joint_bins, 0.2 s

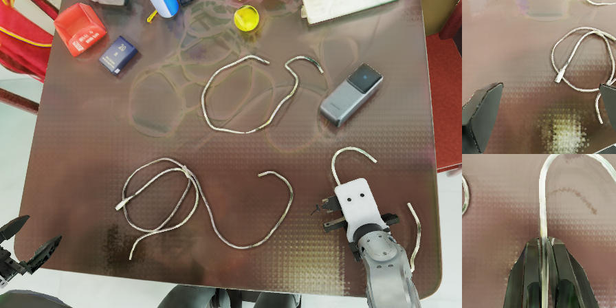R joints 3 -73 -6 -15 60 38 19, 258 -271 54, 59 25 -77, 38 -92 -1, 5. L joints 15 39 77 -51 -15 78 -85, 153 282 163, 76 -30 -58, -35 -94 4, 82. Camera 179 -209 727, 23 23 -95, 9 -97 -22

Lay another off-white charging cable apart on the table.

128 128 128 128 128 127 128 0 128 128 128 128 128 128 128 255
